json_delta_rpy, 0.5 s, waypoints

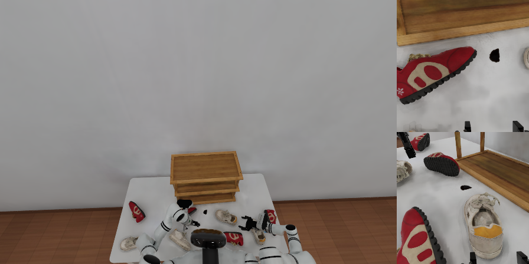R 286 -277 55, 40 68 -62, 86 -51 0, 61. L 275 65 118, 9 -23 -97, -20 -96 21, 62. Camera -85 46 1366, 70 -4 -72, -6 -100 -1

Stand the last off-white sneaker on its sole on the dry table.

{"right": {"position": {"x": -0.3, "y": -0.1, "z": -0.1}, "rotation": {"roll": -0.1, "pitch": 0.0, "yaw": 0.0}, "grip": 0.99}, "left": {"position": {"x": -33.4, "y": 53.0, "z": 5.6}, "rotation": {"roll": 6.3, "pitch": 25.4, "yaw": 37.8}, "grip": 1.00}}
